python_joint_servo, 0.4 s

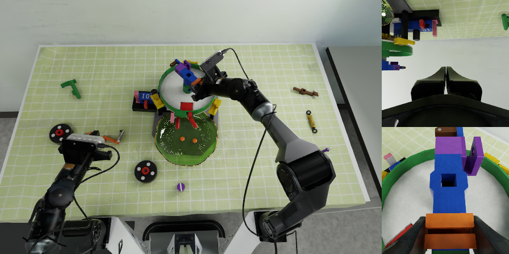R joints 21 103 -84 29 32 -39, 452 -61 206, 54 48 -69, 66 -75 0, 40. L joints 1 42 -22 -52 12 54, 266 260 218, 89 -15 -42, 17 99 0, 0. Camera -3 1 868, 41 -4 -91, -4 -100 3
right.servo_j([0.369, 1.802, -1.458, 0.500, 0.551, -0.680])
right.gripper.move(0.040)
left.servo_j([0.020, 0.738, -0.391, -0.913, 0.209, 0.949])
left.gripper.move(0.000)

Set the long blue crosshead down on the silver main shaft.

right.servo_j([0.373, 1.814, -1.420, 0.531, 0.513, -0.728])
right.gripper.move(0.000)
